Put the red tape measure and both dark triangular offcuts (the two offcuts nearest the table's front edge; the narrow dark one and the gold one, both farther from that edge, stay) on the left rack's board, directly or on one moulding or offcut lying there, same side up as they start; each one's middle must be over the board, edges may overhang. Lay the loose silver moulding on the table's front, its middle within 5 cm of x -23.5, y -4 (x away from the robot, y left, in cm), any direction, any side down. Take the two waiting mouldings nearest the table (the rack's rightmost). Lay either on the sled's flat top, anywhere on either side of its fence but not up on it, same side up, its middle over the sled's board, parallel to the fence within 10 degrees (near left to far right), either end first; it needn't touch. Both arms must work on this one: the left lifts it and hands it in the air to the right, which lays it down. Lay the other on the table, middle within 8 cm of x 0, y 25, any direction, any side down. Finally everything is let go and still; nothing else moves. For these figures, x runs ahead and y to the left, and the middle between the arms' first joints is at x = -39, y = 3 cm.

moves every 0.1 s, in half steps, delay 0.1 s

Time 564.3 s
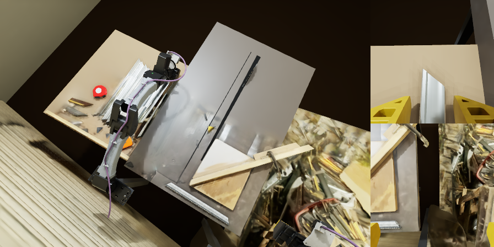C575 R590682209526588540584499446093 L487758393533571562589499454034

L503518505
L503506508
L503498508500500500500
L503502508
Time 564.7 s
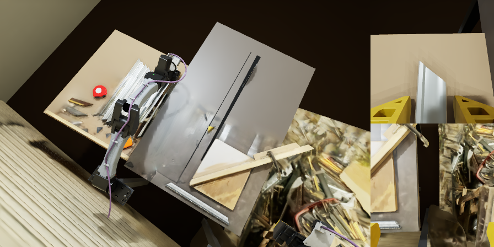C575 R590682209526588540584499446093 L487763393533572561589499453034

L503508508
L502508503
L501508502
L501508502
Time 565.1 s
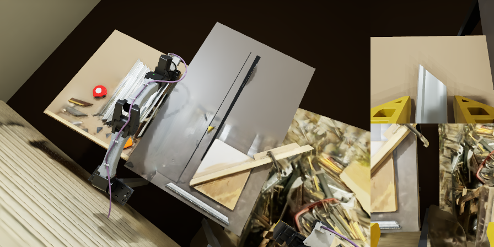C575 R590682209526588540584499446093 L487763393533572561589499453034

L501508502
L501508502
L501508502
L500508500
L499508498
L498508497
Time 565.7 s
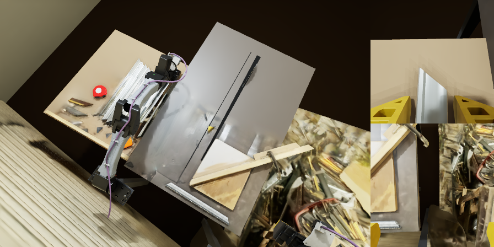C575 R590682209526588540584499446093 L488763394533571562589499453034

L498506497
L497508495
L497508495
L497506495
L497508495
L497506495
L497506495
L497506495
L497506495
L497506495
L497506495
L497506495
L497506495
L498506497
L498504497
L498504497
L498504497
L498504497
L498504497
L498504497497500502465
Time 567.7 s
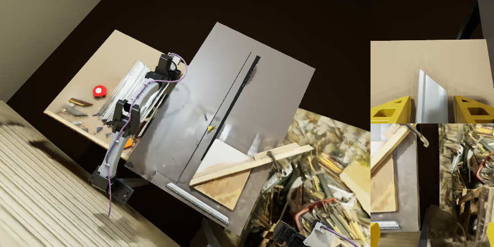C575 R590682209526588540584499446093 L488763394533571562589499453034

L498504497497500502465
L499504498498500501478
L500504500498500501478
L500504500498500501479
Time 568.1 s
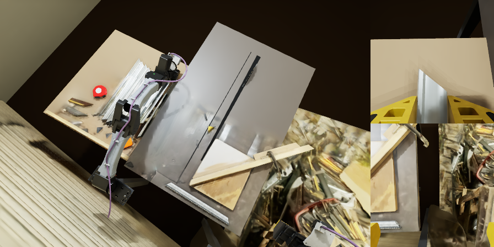C575 R590682209526588540584499446093 L488763394533572561589499453022

L500504500
L501504502
hold
hold
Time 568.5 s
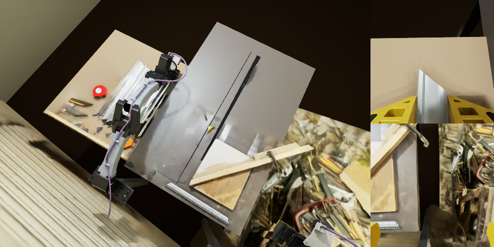C575 R590682209526588540584499446093 L487763394533573560589499453022

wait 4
L502482503504500500490
L504462507508500497490
L501440502508500497490
L497418495506500498490
L491400482500500500490
L484380472497500502490
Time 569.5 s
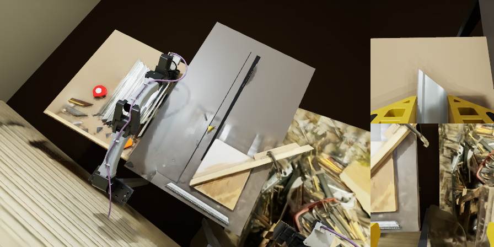C575 R590682209526588540584499446093 L487763393532574560589499453022

L482366469497500502490
L483354473503500501490
L492358491511500495490
L499362510519500493490
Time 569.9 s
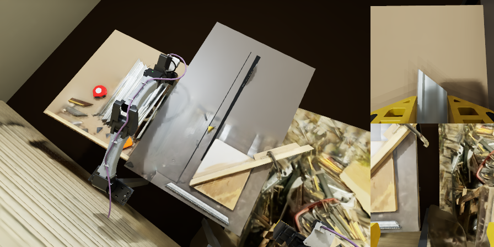C575 R590682209526588540584499446093 L484761385527583549589498454022

L506366525525500491490
L508372528527500490490
L510368534528500489490
L511366536530500488490
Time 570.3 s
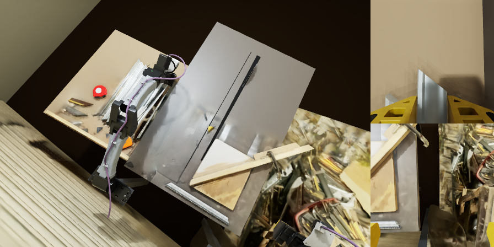C575 R590682209526588540584499446093 L482761382526585546589498454022

L511368536530500488490
L512378533528500489490
L510400530525500491490
L506436520517498494490
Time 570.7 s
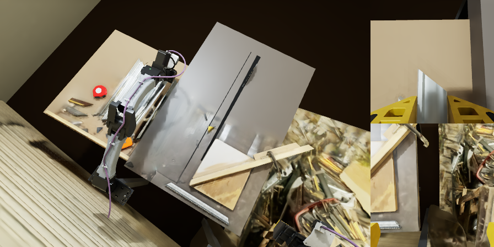C575 R590682209526588540584499446093 L484750385529580552588498453022

L500474512508498497490
L498502504
L496514498
L496514498
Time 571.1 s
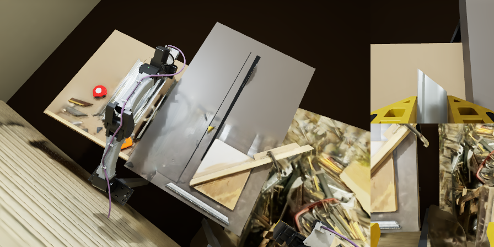C575 R590682209526588540584499446093 L485743388531576557588499453022

L496514498
L496514498
L497514499
L499512498
L499512498
L499512498
L499512498
L499512498
L499512498
L499512498
L499510498
L511510476500500500490
L525508453501502497490
L538502430504502495490
L557456430515504490490
L573408443527504483490
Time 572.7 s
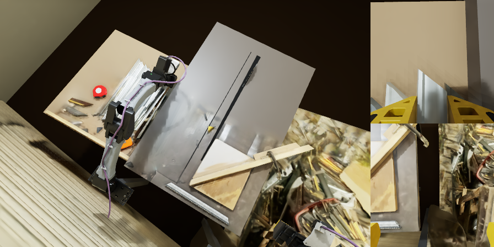C575 R590682209526588540584499446093 L484756377527582550589499454022

L577390450532504479490
L572408446528502480490
L561428444524500482490
L556438443522498483490
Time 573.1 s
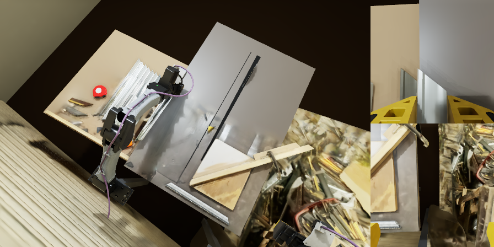C575 R590682209526588540584499446093 L494750365532577554587499450022

L553438442521498484490
L552442445521498484490
L551446453521498484490
L538448471519498485490
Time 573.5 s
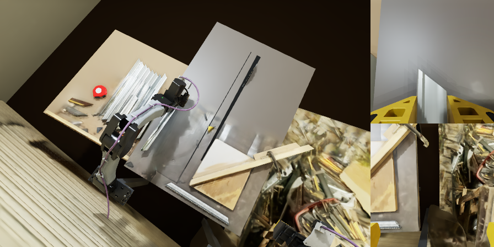C575 R590682209526588540584499446093 L501751354534575556586499449022

L525464491514496489490
L513472506511496491490
L508480509507496493490
L508490505506496494490
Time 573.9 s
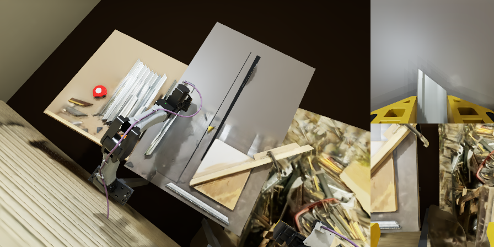C575 R590682209526588540584499446093 L504752350535574558586500449022

L508492505504498495490
L508498505
L507504503503498498490
L507510503502498499490
L507516503
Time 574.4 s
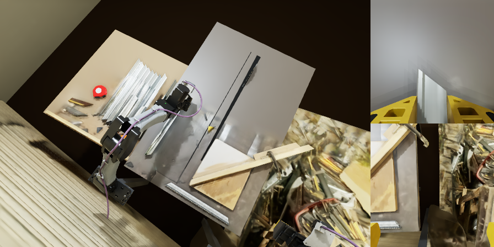C575 R590682209526588540584499446093 L504752351535573559586500449022

L508520502500500500490
L508514502
L509504503
L509502503
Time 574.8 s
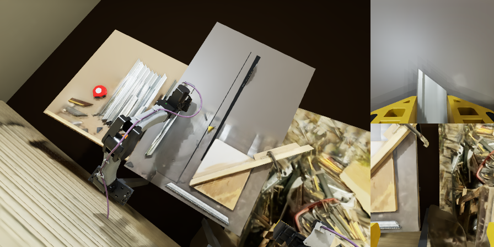C575 R590682209526588540584499446093 L504754351534574558586500450022

L509502503
L509502503
L508502502501500497517
L507500500501500497517
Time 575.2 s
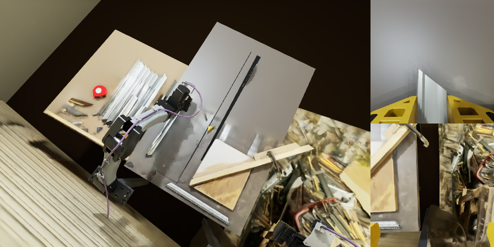C575 R590682209526588540584499446093 L504754351534574559586500450022

L506500498499500498515
L506500498
L505500497
hold
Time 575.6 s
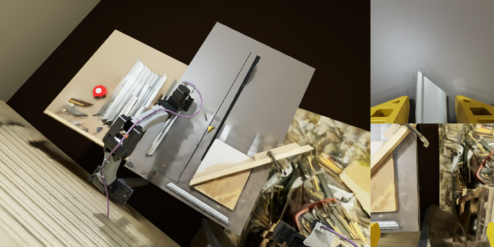C575 R590682209526588540584499446093 L505754352535573559587499450037

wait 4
L499474498503500498500
L499448498508500495500
L491422494510500494500
L482398490512500492500
L456402476504500502500
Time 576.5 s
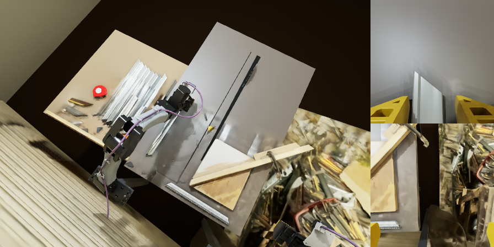C575 R590682209526588540584499446093 L505753351535573559587499450037

L435418466498500511500
L416450454490500521500
L402480444483500530500
L391494442479500535500
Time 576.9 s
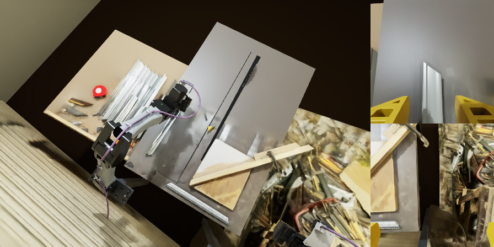C575 R590682209526588540584499446093 L501743346534574558586500449037

L384494446479498535500
L381488448479498535540
L383484447479498535540
L383484444479500535536
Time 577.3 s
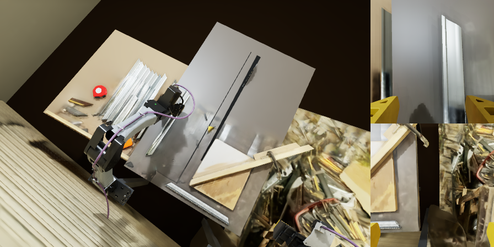C575 R590682209526588540584499446093 L488745338522585548586506449066

L383486440478500536516
L381488437476500537509
L380490435475500535500
L378490433472500535500
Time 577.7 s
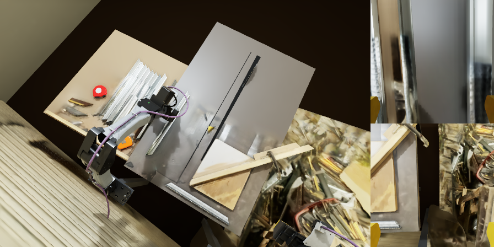C575 R590682209526588540584499446093 L475745331510592538585512448092

L379490430471500536500
L379488430470498534500
L381488427470498531500
L380488425476494525500
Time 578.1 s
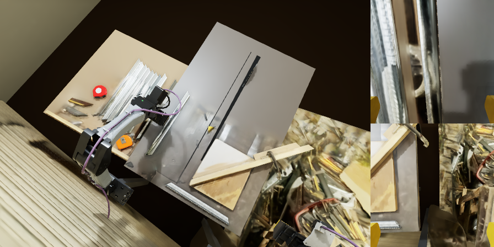C575 R590682209526588540584499446093 L462746324498596526584516448092

L381488422481492519500
L385486424486488516500
L388484429490486511500
L395490432490484511500
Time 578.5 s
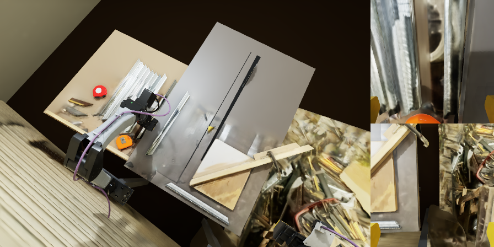C575 R590682209526588540584499446093 L448746315490598518586517452092

L398496430490484511500
L424496444492490510500
L434502445488492510500
L440506448487492509500
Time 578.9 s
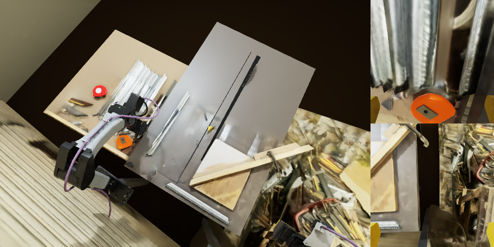C575 R590682209526588540584499446093 L437746309487598514589518459092

L438512445485492510500
L445508448487494509500
L455504453488496508500
L460502457488498508500
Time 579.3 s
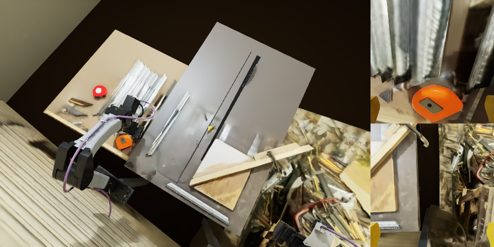C575 R590682209526588540584499446093 L432749305485598508591517462092

L463504457488498508500
L464504459488500508500
L466506458487500509500
L464506459487500509500
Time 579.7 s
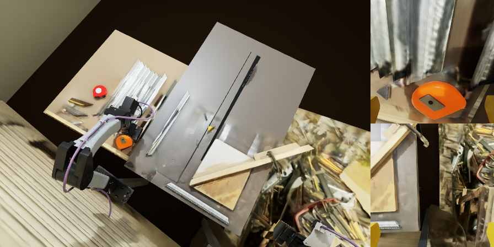C575 R590682209526588540584499446093 L430751303484599506591517463092

L464508459487498509500
L464508459487500509500
L469504463487500509500
L471502466488500508500
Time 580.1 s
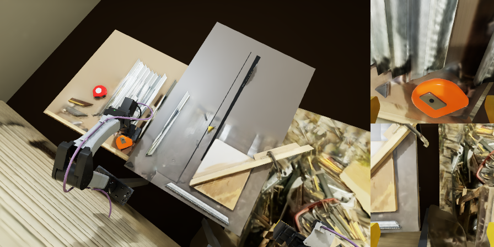C575 R590682209526588540584499446093 L429752302483598504592517464092

L472502468488500508500
L472502468488500508500
L474502467488502508500
L475500469490502506500
L484498475492502505500
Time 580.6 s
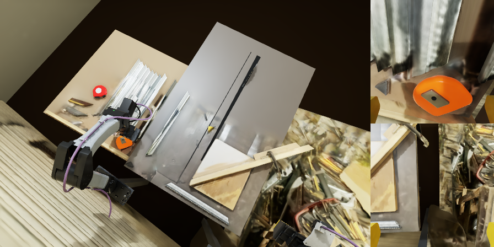C575 R590682209526588540584499446093 L427753300482598501591518463092

L491494487
L498492497
L500492500
L501494502
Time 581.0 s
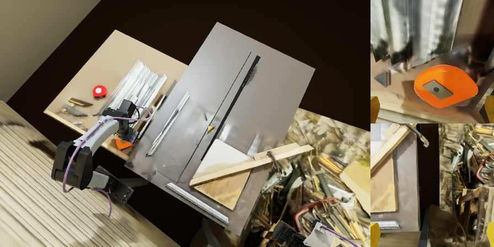C575 R590682209526588540584499446093 L425753297480598498591518462092

hold
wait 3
L502510503492502503500
L502518506483506506500
L502526506477508508500
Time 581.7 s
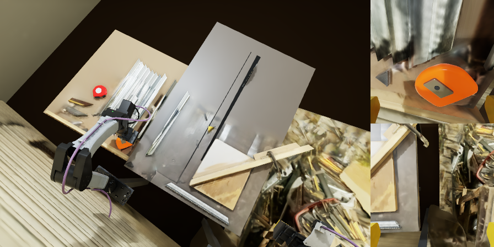C575 R590682209526588540584499446093 L425752297479598498591518462092

L505530511477508508500
L504528509480506506500
L504526507484504505500
L503524505486502504500
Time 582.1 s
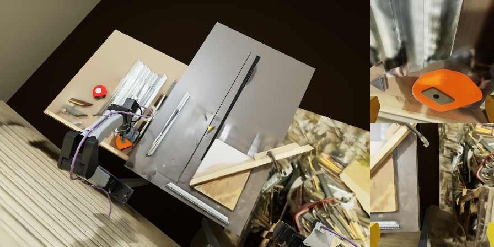C575 R590682209526588540584499446093 L425757296476596488589517458092

L503516505491502504500
L504514507492502503500
L504516507492502503500
L504522507489502502500
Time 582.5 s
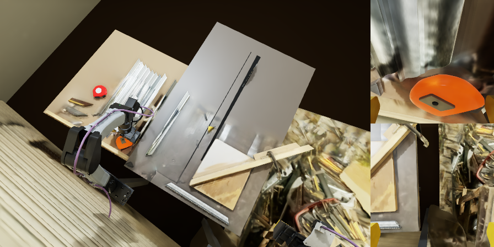C575 R590682209526588540584499446093 L424759296475595484589516457092

L503522505488502503500
L504516507492502503500
L504510507494502502500
L503506505
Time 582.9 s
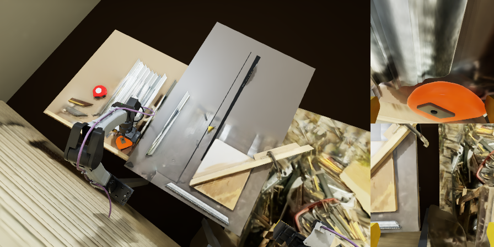C575 R590682209526588540584499446093 L424761296474595481588516456092

L503506505
L503506505
L504506502
L502504499
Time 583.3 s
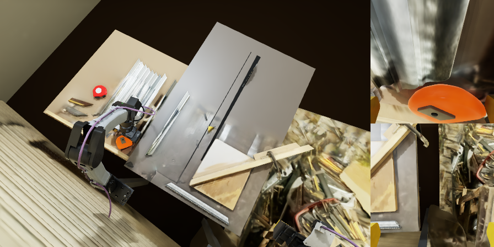C575 R590682209526588540584499446093 L425761297473594481588516455092

hold
hold
hold
hold
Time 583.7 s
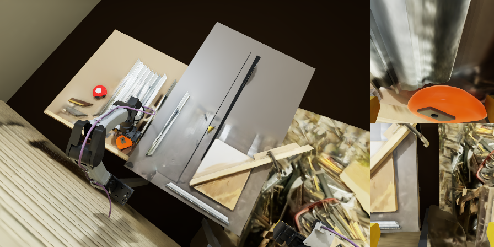C575 R590682209526588540584499446093 L424762297473594480588515455092

hold
L504500507
L509500513502500499500
L510500520
L511500521504500500500
L512500523506500498500
